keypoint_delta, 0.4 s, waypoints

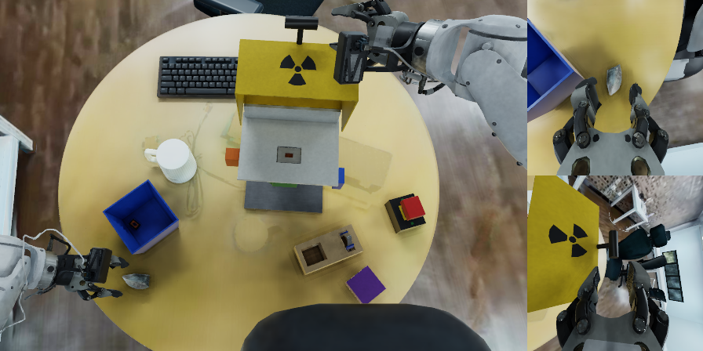R 122 561 457, -74 40 54, 4 -77 64, 49. L -330 971 89, 74 67 -5, -7 0 -100, 53. Camera 1030, 0 94 33, 100 0 0

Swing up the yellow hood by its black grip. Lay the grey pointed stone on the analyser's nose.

R500500500500497503500503497 L494504499499502505496502496
